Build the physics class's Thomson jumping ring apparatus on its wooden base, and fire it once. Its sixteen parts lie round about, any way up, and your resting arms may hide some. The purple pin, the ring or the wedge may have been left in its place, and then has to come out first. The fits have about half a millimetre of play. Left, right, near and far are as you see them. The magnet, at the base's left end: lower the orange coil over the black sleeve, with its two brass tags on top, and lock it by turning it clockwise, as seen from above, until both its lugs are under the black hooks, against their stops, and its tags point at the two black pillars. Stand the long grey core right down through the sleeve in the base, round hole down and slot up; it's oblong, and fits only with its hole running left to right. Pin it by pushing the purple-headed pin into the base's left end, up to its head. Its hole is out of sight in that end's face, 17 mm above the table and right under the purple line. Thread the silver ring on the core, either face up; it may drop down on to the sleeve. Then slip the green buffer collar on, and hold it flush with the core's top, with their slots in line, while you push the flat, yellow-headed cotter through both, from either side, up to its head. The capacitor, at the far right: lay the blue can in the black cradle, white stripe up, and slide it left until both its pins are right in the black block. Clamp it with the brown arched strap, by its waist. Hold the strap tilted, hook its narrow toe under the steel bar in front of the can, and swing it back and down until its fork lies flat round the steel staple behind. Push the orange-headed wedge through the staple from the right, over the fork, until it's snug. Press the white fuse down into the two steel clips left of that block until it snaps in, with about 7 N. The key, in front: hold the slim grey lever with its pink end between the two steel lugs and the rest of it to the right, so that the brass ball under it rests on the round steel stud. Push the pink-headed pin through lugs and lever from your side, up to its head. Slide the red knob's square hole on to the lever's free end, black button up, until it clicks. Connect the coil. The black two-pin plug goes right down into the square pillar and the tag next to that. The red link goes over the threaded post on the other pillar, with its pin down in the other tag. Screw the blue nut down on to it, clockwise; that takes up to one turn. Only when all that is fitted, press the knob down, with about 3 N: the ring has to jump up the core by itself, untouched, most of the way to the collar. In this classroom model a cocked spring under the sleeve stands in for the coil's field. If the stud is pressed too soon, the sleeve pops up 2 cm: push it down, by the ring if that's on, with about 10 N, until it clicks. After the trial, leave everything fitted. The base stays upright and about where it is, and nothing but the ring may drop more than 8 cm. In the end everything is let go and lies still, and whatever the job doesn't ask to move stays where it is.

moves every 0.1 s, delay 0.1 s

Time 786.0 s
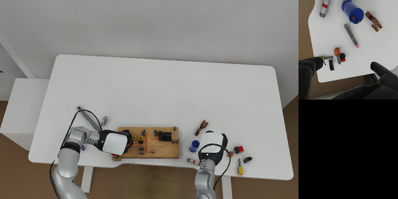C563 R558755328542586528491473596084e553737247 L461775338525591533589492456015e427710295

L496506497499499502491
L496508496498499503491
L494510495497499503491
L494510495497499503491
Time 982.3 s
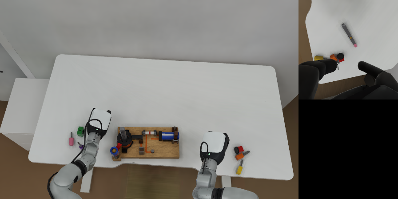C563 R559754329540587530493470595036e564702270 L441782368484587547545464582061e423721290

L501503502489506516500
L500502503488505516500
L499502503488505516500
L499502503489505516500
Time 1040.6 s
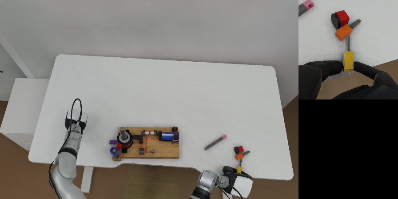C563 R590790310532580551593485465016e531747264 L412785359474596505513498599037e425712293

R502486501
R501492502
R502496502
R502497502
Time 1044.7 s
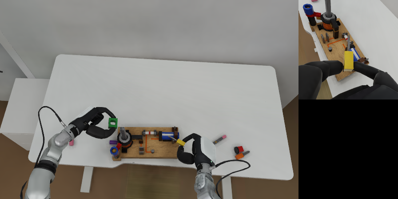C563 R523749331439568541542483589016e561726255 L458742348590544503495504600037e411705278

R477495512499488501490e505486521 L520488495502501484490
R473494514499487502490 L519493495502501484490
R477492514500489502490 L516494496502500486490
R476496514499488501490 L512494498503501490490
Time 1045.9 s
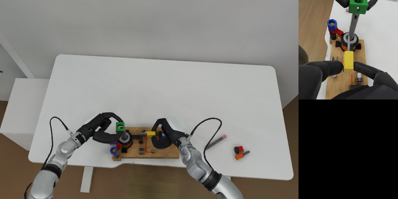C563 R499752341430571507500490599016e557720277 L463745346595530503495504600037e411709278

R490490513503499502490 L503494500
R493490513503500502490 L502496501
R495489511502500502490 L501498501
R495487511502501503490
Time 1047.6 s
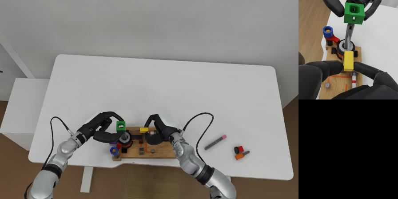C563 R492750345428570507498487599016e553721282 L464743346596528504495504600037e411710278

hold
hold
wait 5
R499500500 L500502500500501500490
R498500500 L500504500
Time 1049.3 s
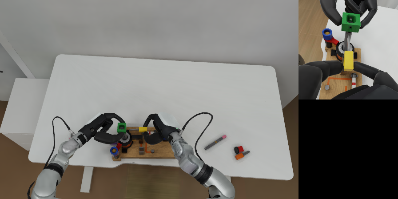C563 R491749345428569507498488599016e552721283 L465747346596527501498505600037e412712280

R498501500 L499506500
R498502500 L499506500
R498502500 L499506499
R498502499 L498507499
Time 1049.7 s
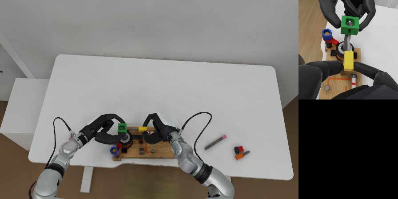C563 R490749345428569507498488599016e552721283 L465749346596527501498504600037e413714280

L498507499
L498507499
L499506500
L500505500
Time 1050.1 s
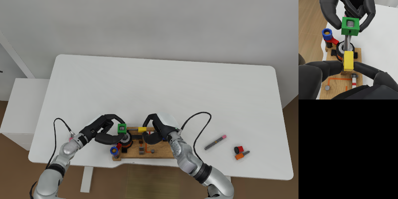C563 R490749345429570507498489599016e552721283 L465750346596527501498504600037e413714281

L500504500
L499503499
L499503498
L499503498
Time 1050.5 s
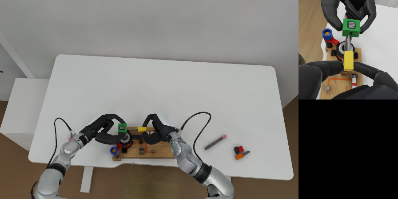C563 R490749345429570507498489599016e552721283 L465750346596527501498504600037e413715281

L499503498
L499502499
L499502499
L500502499
hold
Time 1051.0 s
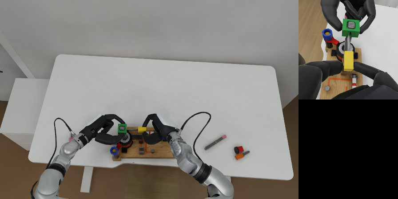C563 R490749345429570507498489599016e552721283 L465751346596527501498504600037e413715281

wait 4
R499500501
R498500501
R498500501
R498501501
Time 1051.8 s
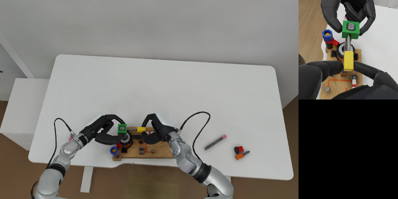C563 R489749345428569506498488599016e551721284 L465751346596527501498504600037e413715281

R498501501
R497502501
R497502502
R496500500
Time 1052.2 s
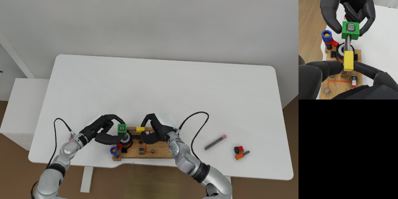C563 R488750345429570507498489599016e550722285 L464751346596528501497504600037e413715281

R496499499
R495499499
R494499499
R492499500
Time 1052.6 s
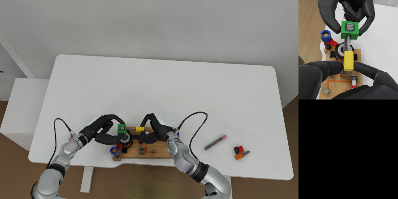C563 R488750345429570507499489599016e549722285 L464751346596528501498504600037e413715281

R491499500
R492498499
R492497498
R491498498
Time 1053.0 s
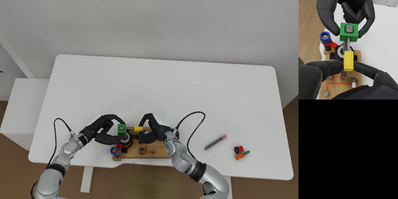C563 R486750346429570508500489599016e548722286 L465751346596527501497504600037e413715281

R490499498
R491499498
R492499498
R492498497
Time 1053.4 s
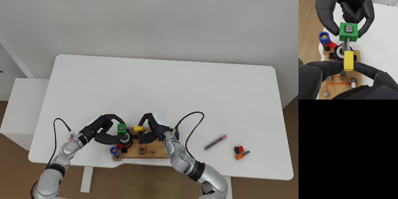C563 R486750346430571508500489599016e548722287 L464751346596528502497504600037e413715281

R493498497
R493498497
R492498497
R492498497
R492498497
R493500498500499501490 L500501500
R494501500500500500490
R495502501 L500502500
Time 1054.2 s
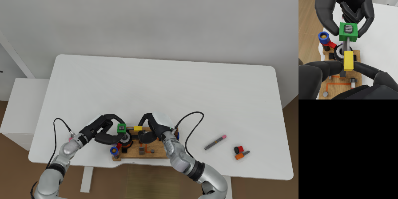C563 R486750346430571509501489599016e547722287 L464751346596528502497504600037e413715281

R494502500 L500503500
R494501499 L500503500
R493500499 L500503500
R493499498 L500502499
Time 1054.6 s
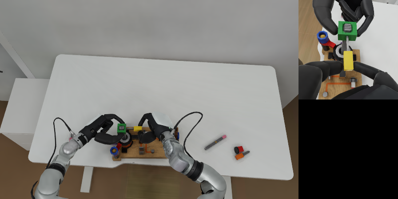C563 R486751347431572509502489599016e546723287 L464751347596528501498503600037e414715281

R493498498 L500501499
R493496498 L500500499
R492495498 L500499499
R491495498 L500499499
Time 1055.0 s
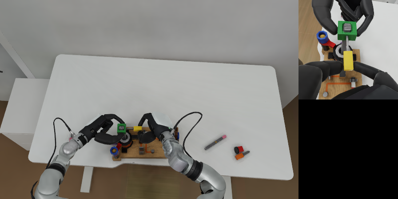C563 R485751347431572509502490599016e546723288 L464751347596528501497504600037e413715281

R491494498500498502490 L500498500
R490494498501498502490 L500498500
R490495498501498502490
R491496498501498502490 L500499500
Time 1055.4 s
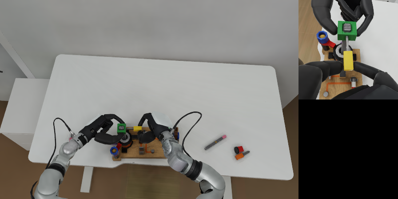C563 R485751347432573509503490599016e546722288 L464751347596528501497504600037e413715281

R491497499501498502490 L500501500
R491497499501497502490
R491497499501497502490
R491496498501497502490
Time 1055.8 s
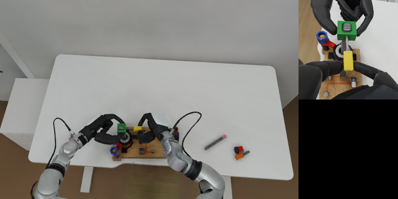C563 R485751347432572509503490599016e546723288 L464751347596528501497504600037e413715281

R491496498502497502490
R491496498502497502490
R491496498501497502490
R491496497501497502490
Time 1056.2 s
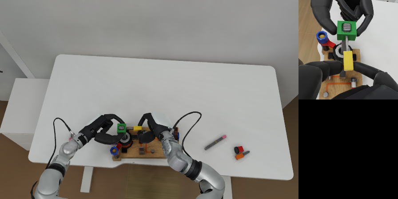C563 R485751347432572509503490599016e545723288 L464751347596528501497504600037e413715281

R490496497501497502490
R492498498501498501490
R494501500500500501490 L500502500
R495502501500500500490
R495502501 L500503500
R494502500 L500503500
R494501500 L500503500
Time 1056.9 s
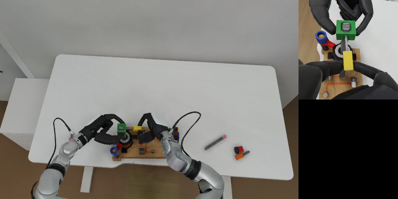C563 R485752347432573509504491600016e545723289 L464751347596527501498503600037e414715281

R494500499 L500503500
R494499499 L500502499
R493498499 L500501500
R493497499 L500500499
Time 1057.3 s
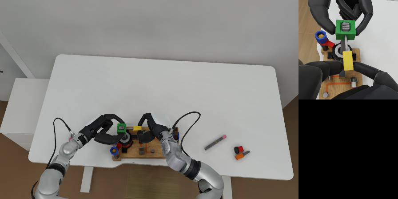C563 R485752347432573509504491600016e545723289 L464751347596527501498503600037e414715281

R493496499 L500499499
R492495499 L500498499
R492494499 L500498500
R491494499 L500498500
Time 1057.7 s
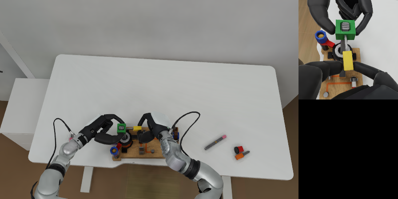C563 R485752347433574509505492600016e544723289 L464751346596527502497504600037e413715281

R491495499 L500498500
R490496499 L500499500
R490498499501498502490 L500501500
R490497499501498502490
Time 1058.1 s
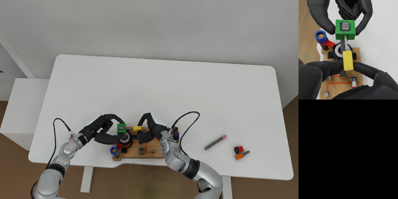C563 R485752347433574509505492600016e544722289 L464751347596527502497504600037e413715281

R490497499502498502490
R500500500500500500490 L500500500
hold
R497500499
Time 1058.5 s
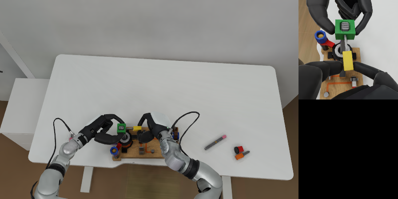C563 R485752347433574509505492600016e544722289 L464751346596527501497504600037e413715281

R497500499
R497499499
R497499499
R497500499
R497500499
R497500499
R500500499
R503499499
R502499499
R504499499
R506499500 L498500501
R508499500 L497500501
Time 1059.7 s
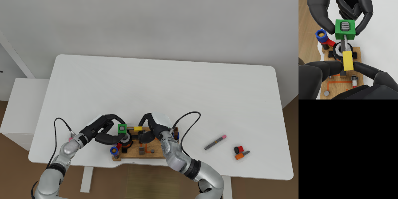C563 R486752346433574508504492600016e545722289 L465751346596527500499504600037e414715281

R510499501 L497500502
R508499502 L496500502
R507499503 L495500503
R507500503 L496500503
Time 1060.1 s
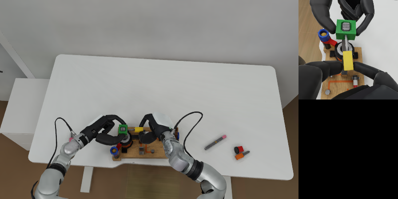C563 R486752346432573507502492600016e547722288 L466751345596527499500504600037e414715281

R507500503 L496500503
R507500504 L496500503
R507500504 L496500503
R507500504 L497500502
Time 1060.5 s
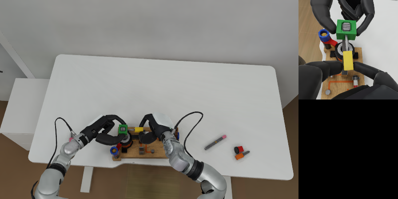C563 R487752346432573507502492600016e547722288 L466751345596527499500504600037e414715281

R506500503 L497500502
R506501503 L497501502
R506501503 L497501501
R506501503 L497501501
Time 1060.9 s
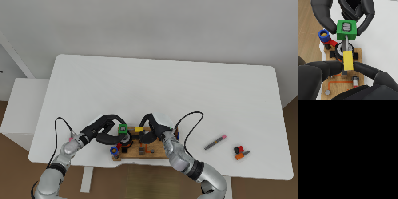C563 R488752347432573509504492600016e547722287 L465751346596527501498504600037e413715281

R505501503 L498501501
R496501498 L503500498
R494500497 L503500498
R496500497 L503500498
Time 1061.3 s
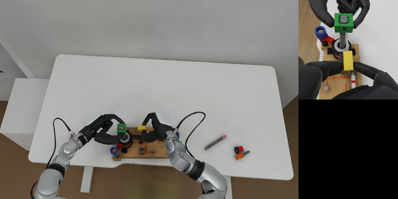C563 R489752347433574510506491599016e547722287 L464751346596528501497504600037e413715281

R497501498 L503500498
R497500498 L503500498
R498501499 L502499499
L502499499
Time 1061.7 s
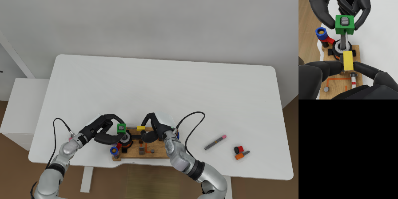C563 R488752347432573509505492600016e547722287 L464751346596528501497504600037e413715281

L502500499
L502500499
hold
hold
hold
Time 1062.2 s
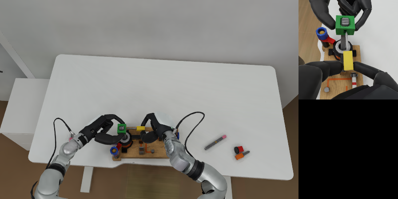C563 R488752347433573509504492600016e547721288 L464751346596527501498504600037e413715281

R502498499499500498490
R503497499498501496490
R504497498498501494490
R504498497497501494490
R504498496496501494490
